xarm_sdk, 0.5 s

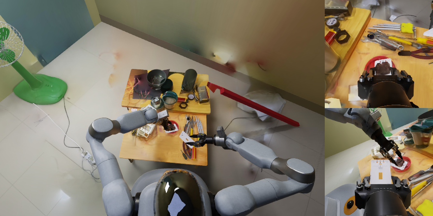R 400 -132 136, 20 85 -50, 80 -43 -42, 66. L 535 -31 43, 10 -49 -86, -98 -19 0, 47. Camera -20 40 1352, 48 0 -88, -2 -100 -1
right.set_servo_cartesian([399.8, -131.9, 135.7, -139.9, -49.5, 29.0])
right.set_gripper_position(553)
left.set_servo_cartesian([535.0, -30.8, 43.1, -179.9, -30.2, -78.9])
left.set_gripper_position(392)

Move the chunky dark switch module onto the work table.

right.set_servo_cartesian([399.8, -132.2, 135.6, -139.9, -49.6, 29.0])
right.set_gripper_position(216)
left.set_servo_cartesian([530.9, -29.7, 64.5, -180.5, -30.1, -78.6])
left.set_gripper_position(13)
